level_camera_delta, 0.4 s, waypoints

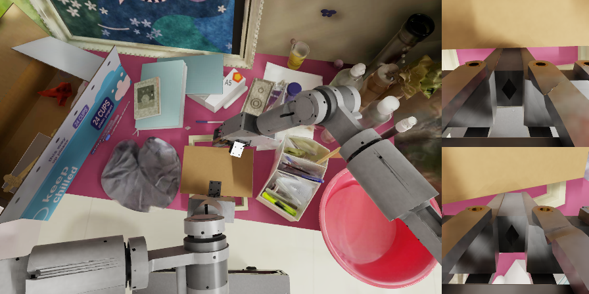R -15 730 222, -45 89 10, -88 -46 12, 0. L -21 742 66, 2 98 19, 100 0 -8, 0. Camera 775, -1 96 27, 100 1 0

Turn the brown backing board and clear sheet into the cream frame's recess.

R504483500499511500500 L488482504501512500500
